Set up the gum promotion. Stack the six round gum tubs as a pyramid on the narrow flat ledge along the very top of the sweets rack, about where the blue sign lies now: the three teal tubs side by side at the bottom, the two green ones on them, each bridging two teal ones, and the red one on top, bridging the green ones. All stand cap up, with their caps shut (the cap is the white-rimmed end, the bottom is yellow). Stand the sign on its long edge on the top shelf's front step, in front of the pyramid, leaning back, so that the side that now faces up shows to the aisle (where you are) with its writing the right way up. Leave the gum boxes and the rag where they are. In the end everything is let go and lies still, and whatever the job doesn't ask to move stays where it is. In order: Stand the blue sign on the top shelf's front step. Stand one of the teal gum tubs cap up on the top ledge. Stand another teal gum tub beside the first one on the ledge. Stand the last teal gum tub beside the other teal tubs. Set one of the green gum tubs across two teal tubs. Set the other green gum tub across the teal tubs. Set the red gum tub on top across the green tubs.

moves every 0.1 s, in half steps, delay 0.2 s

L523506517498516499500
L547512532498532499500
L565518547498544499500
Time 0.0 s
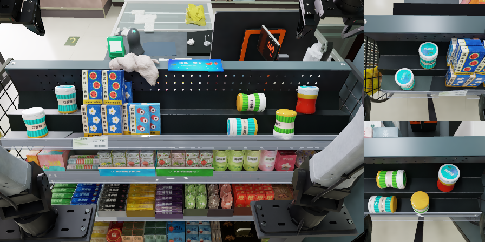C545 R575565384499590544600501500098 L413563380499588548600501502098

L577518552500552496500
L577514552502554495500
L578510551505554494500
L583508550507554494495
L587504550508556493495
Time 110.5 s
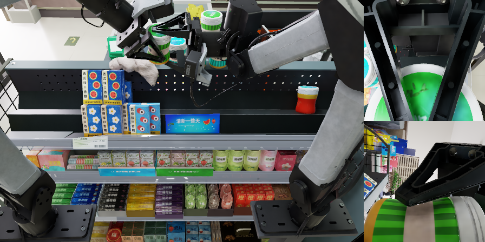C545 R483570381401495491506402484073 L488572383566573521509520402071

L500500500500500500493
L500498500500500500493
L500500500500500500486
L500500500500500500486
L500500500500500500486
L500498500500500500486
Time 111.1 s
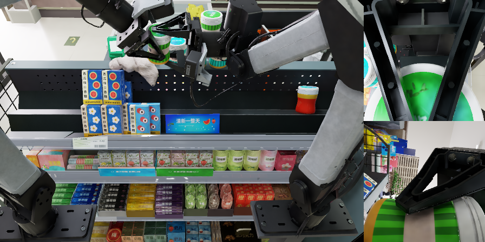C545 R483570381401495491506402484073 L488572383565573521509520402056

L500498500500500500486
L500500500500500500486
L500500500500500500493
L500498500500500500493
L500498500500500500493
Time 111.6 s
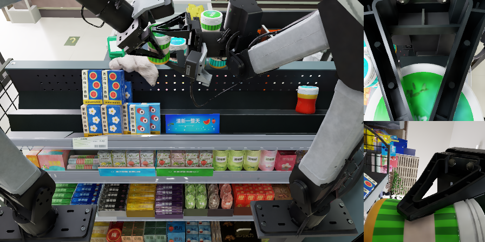C545 R483570381401495491506402484073 L488572383565573521509520402050

hold
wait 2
R500500500499500502519
R500500500499500502519
R500500500500500500513
R500506500
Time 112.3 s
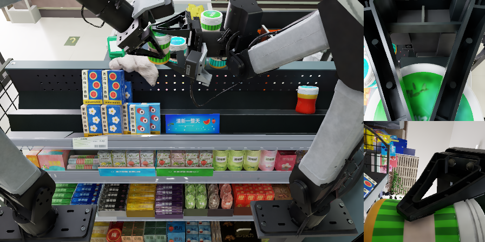C545 R483569381401495491507402483084 L488572383565573521509519402050

R500508500
R500508500
R500508500
R500506500
R527506503
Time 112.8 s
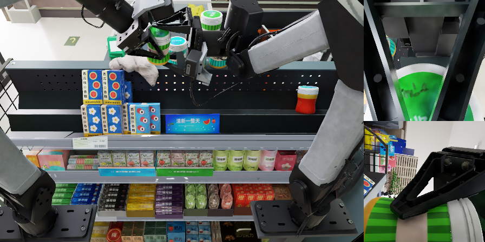C545 R483569381401494490507402483090 L488573383565573521510519402050

R557506506
R575510505494502499500
R582512502489504500500
R569514494477510498500
R560514490467516496500
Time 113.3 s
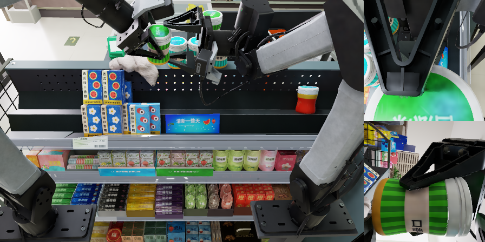C545 R491570383400495494506401484090 L488573383565573521510519402050

R558516493459522495500
R562524504452528494500
R560534514447534496500 L500478500
R556544516443536496500 L501458503
R554544516442536498500 L508456526495494498490
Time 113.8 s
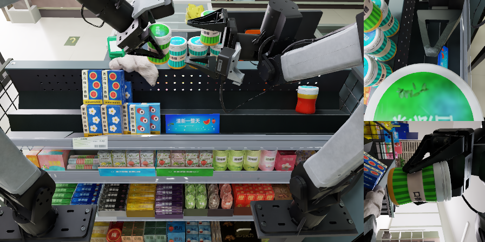C545 R503569382400496508504400499090 L488572383565573521510519402050

R555540518443536501500 L513474543488488497490
R559542520443536501500 L518502563477482496490
R560546518443536501500 L520520573471476496490
R543542513454526499500 L512518551477480496490
R543544511456524500500 L507514553478478495490
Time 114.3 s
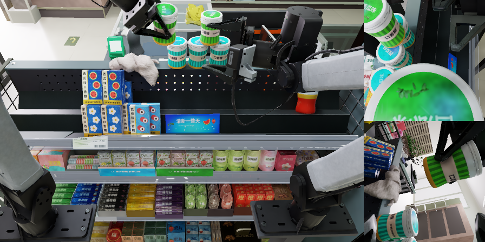C545 R514573384405501530507403525090 L492565391566572522514518403050

R548546511453524501500 L508510561479478493490
R541542507462520502500 L507504553485480493490
R542540504462520502495 L507518558481480494490
R545542503459524503495 L508524561479478493490
R558544507452530505495 L507514553484482493490
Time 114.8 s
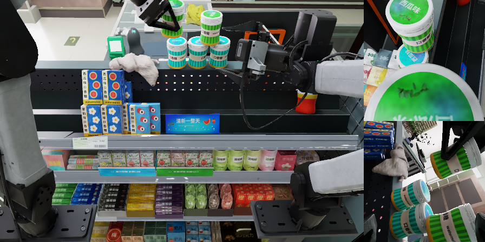C545 R522576387411509544512410542089 L496567403565573523525508403050

R561544506449534506500 L499514530487486494490
R564548505448536509500 L494508508491492496490
R564546505448536509500 L496500500495496496490
R566544505448536509500 L496500500495496496490
R566542505449536510500 L496500500
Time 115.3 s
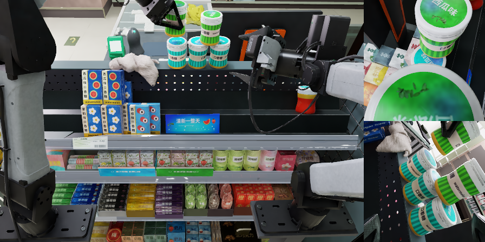C545 R533581388421519559524422558084 L497570410565573523532501405050

R567536506451538511500 L496500500
R566534504453538512500 L496500500
R565532501453538512495
R565532501453536512495
R566532499453538512500 L500496500
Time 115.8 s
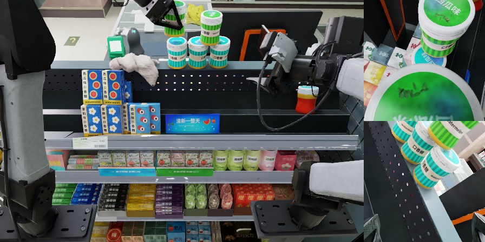C545 R546587390436535569543442569083 L497570410565572522534498406049

R566536499453538512500 L500494500
R565538496454540514500 L500494500
R566538495456540515500 L498494499
R568536495456540515500 L498496499
R566534495457540513500 L498496499
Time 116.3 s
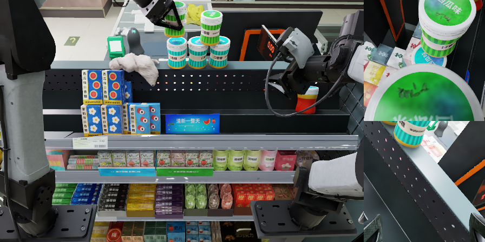C545 R559592390453550572562461568080 L497570410565572522534498406049

R563532496459540514500 L498496499
R560532494459542514500 L501496498
R558530493459542514500
R556528492459544514500
R562530493459544514500
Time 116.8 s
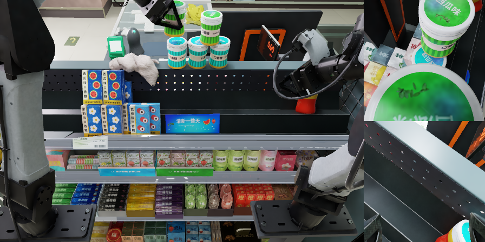C545 R571597390466564569578479558080 L496570410565572523534498406049

R563532491460542515500
R550528492470534513500
R542524490473530512500
R535520491475528511500
R537516497477528512500
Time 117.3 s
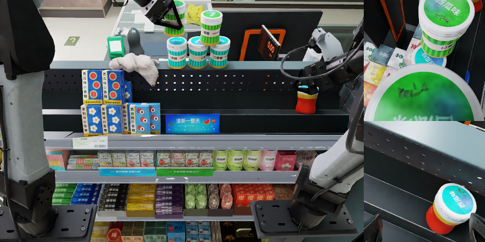C545 R583601389480579558592495539080 L496570410566572523534498406049

R528516497482522510500
R522514495484520510500
R520514496485518509500
R521512498485518509500
R522512499485518509500
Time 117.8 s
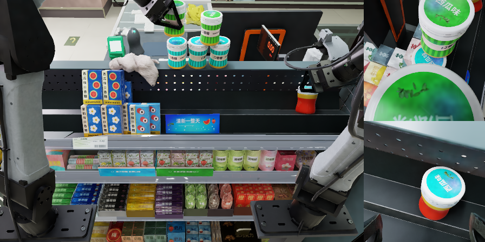C545 R588603389485584551596502526080 L496570410566572523534498406049

R523512497485518509500
R521512496487518509500
R514512498490512508500
R508510497494508508500
R504508500497506507500
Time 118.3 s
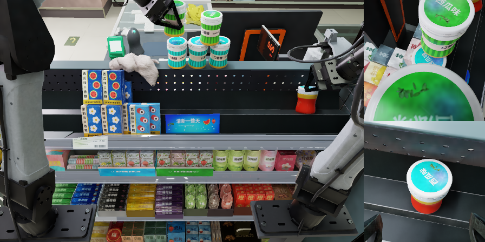C545 R592604389488588546598505517080 L496570410566572523534498406049

R503506499498504505500
R502506501498504505500
R502506501498504505500
R502504501498504505500
hold
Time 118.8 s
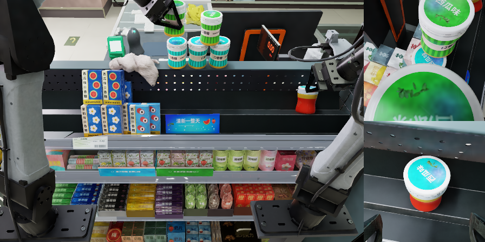C545 R593605388488589544599506515080 L496570410566572523534499406049

hold
hold
hold
hold
R496520514 L520506509503500499490
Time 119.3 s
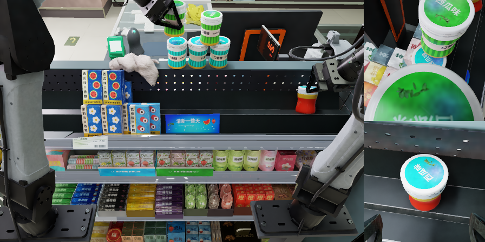C545 R593606388487589544599508513080 L496570410566572523534499406049

R495542526501498503500 L540514518505500498490
R493560536 L544522524505500498490
R489568534 L544532524504500500490
R485556528 L532540526
R489542526 L520546524
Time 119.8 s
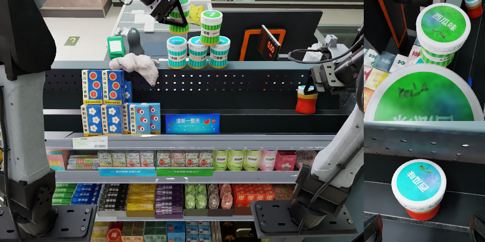C545 R593611391486589543599510513080 L500568411567570525533502406049

R492534523504498495500 L513548519495496502490
R491534520 L510546516494496504490
R492534514 L509542513494496504490
R491532509 L510532511
R492532507 L510534511
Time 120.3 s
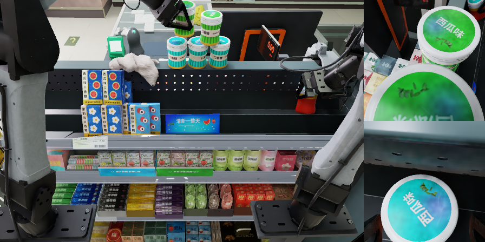C545 R592617396485588544599510514080 L503571413568569526533503406049

R494526504 L509540509494498504490
R496522500 L509544509494498504490
R495516496 L509544509494498504490
R495516496 L509538509
R494516493 L507528508
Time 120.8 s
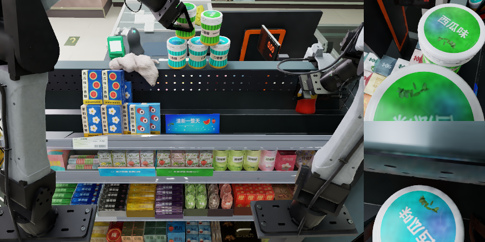C545 R592620398485588545599510514080 L504573413568569526534503406049

R496512494 L507526508
R499508497 L506528507
L506528507
L504526506
L504522506
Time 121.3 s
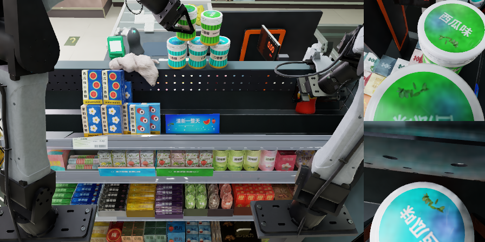C545 R591622397486589544599509514080 L504574413568569526534503406049

L500516504
L499508502
hold
hold
R498500499499500502493 L501502498500500500516
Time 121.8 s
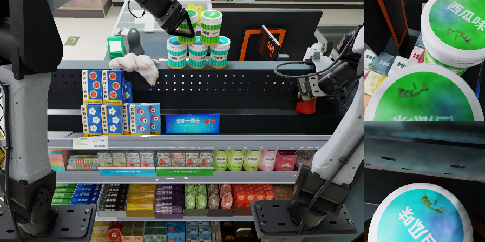C545 R591622397487589544599508514080 L505577414567570526535502406049

R498500499499500502493 L499502497500500500516
R498500499499500502486 L499500497500500500511
R498500499499500502486 L499498497
R498498499499500502486 L499494497
R498498499500500500486 L499494497
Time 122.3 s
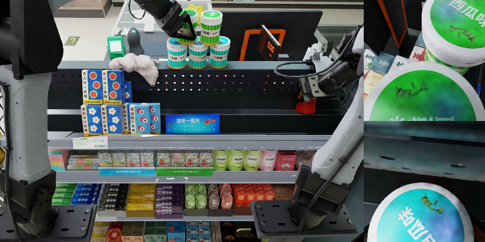C545 R591622397486589544599508514065 L505578414566570526535501406064

R498498499500500500486 L499494497
R500498500502500501486 L499494497
R500498500502500501486 L499494497
R500498500502500501486 L499494497
R500498500502500501493 L499496497
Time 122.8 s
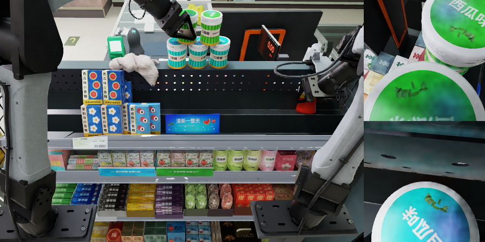C545 R591622397486589544599508514050 L505578414566570526535501406064

R500498500500500500493 L498496499
R500478500509500500493 L484478493
R499460502517500501490 L469458486
R497438503526500501490 L454442481
R495422506530498501490 L446426478
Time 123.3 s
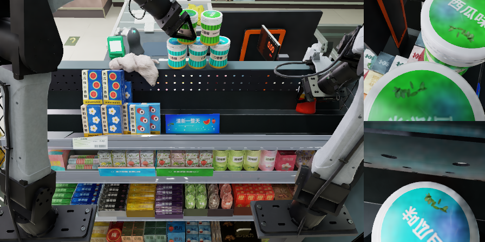C545 R591622397486589544599509514050 L505578414566571525535501406064

R481412507529496500490 L431432473
R464412506522492501490 L422448463503504499500
R450414504516490503490 L419464455499506502500
R460434506510490502490 L444484464495508502500
R459426508513490501490 L445496462495508502500
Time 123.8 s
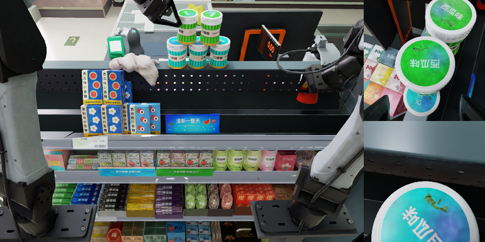C545 R587610396485582555598507517050 L493566410566570529537503407064

R457420507514490502490 L441504456493508501500
R445408506517486501490 L424498448496508500500
R458418510515490500490 L444486459499508497500
R457420509515490500490 L447484457500508496500
R454422505514490502490 L446492449497510497500
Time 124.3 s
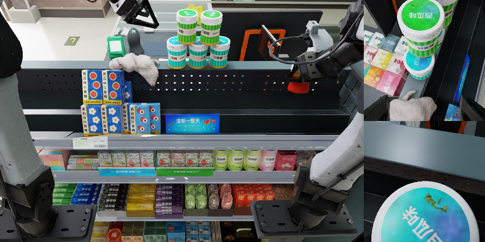C545 R577600396479580557596508525050 L480564404564572528537503407064

R444412503514488502490 L431498443495508498500
R458422505514492502490 L448496455495506496500
R456420504517492501490 L454492451498508495500
R453422503516490503490 L454494446496510494500
R439412503516488503490 L441496441496508494500
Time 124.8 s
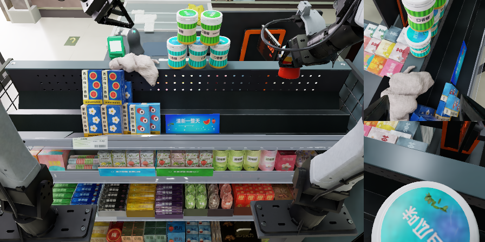C545 R568589396473577558594508533050 L468562397564571529537504407064

R458420505517492501490 L457496454496506494500
R456420504517492501490 L483498464496508494500
R453422501517492501490 L503500479496510494500
R442412502519488502490 L506506487494508495500
R461424504517492501490 L506506487494508495500
